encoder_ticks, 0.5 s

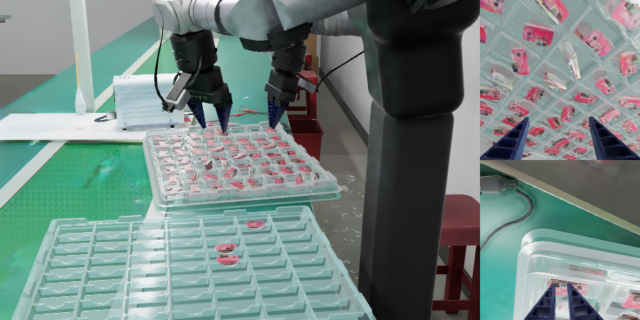R joints 23 -45 -16 -121 -48 78 67, 208 -424 27, 15 -3 -99, -43 90 -10, 13. L joints -79 14 -58 -61 80 84 -22, 358 -95 110, -15 -21 -97, 80 -60 0, 57. Camera 283 1198 464, 1 -95 -32, -100 -1 0
2315,1540,1871,672,1505,2932,2815,13,1151,2211,1391,1358,2961,2999,1794,57

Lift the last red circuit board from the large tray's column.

2331,1508,1810,610,1449,2995,2848,5,1151,2211,1391,1358,2961,2999,1794,58
